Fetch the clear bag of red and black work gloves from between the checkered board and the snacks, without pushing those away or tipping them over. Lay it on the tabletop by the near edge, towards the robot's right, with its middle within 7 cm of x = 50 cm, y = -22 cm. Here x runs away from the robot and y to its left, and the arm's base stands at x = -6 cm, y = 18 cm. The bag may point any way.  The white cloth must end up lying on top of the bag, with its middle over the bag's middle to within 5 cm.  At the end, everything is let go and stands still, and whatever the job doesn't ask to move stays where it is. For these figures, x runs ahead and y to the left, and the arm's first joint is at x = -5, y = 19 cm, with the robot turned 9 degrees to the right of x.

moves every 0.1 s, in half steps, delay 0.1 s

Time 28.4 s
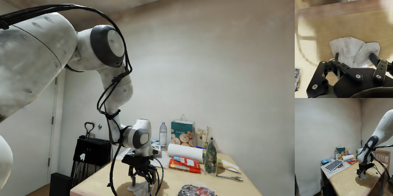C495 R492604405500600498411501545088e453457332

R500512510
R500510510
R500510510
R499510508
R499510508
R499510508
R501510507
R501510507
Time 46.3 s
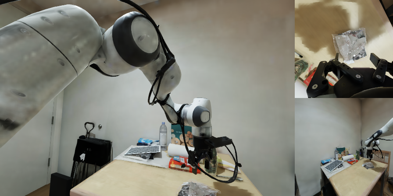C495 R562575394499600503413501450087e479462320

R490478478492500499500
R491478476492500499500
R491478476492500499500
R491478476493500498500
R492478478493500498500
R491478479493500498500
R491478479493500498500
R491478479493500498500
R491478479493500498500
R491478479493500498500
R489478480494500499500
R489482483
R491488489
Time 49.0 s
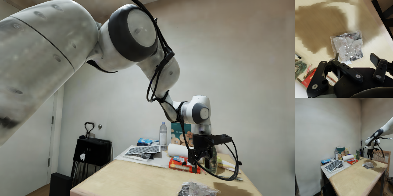C495 R561572391500600500413500450087e478460318

hold
hold
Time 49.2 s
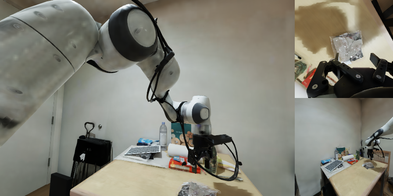C495 R561573391500600500413500450087e478460318

done
